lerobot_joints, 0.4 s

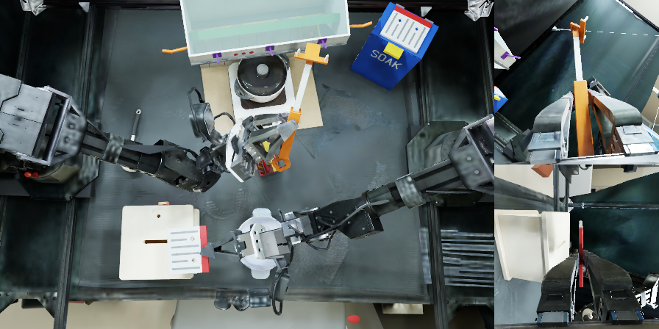R joints 23 19 22 17 -31 -103, -206 87 174, -27 94 -21, -7 20 98, 5. L joints -11 23 26 -30 -90 -28, 8 -57 305, 37 -74 56, -75 12 65, 17. Camera -177 14 870, 20 0 -98, 2 -100 0
{"right_j1.pos": 23.0, "right_j2.pos": 18.8, "right_j3.pos": 22.2, "right_j4.pos": 16.7, "right_j5.pos": -31.3, "right_j6.pos": -103.4, "right_grip.pos": 7, "left_j1.pos": -10.6, "left_j2.pos": 23.0, "left_j3.pos": 25.8, "left_j4.pos": -30.5, "left_j5.pos": -89.6, "left_j6.pos": -27.8, "left_grip.pos": 27}

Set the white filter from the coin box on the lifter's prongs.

{"right_j1.pos": 21.2, "right_j2.pos": 14.0, "right_j3.pos": 21.4, "right_j4.pos": 9.5, "right_j5.pos": -23.9, "right_j6.pos": -96.2, "right_grip.pos": 0, "left_j1.pos": -10.6, "left_j2.pos": 23.0, "left_j3.pos": 25.8, "left_j4.pos": -30.5, "left_j5.pos": -89.6, "left_j6.pos": -27.8, "left_grip.pos": 0}
